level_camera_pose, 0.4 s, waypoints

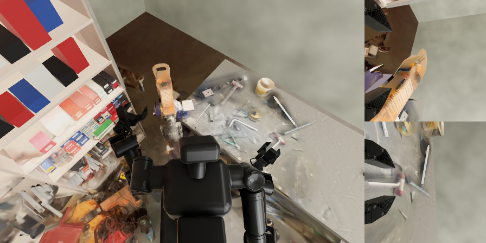R 559 1134 403, 69 35 63, 68 1 -74, 56. L -276 998 638, 29 28 92, 96 -1 -29, 103. Camera 1218, -1 89 46, 100 1 0
R640783351569535563568501426056 L431749409529528592596499471103

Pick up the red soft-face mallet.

R640797350571535561565500424055
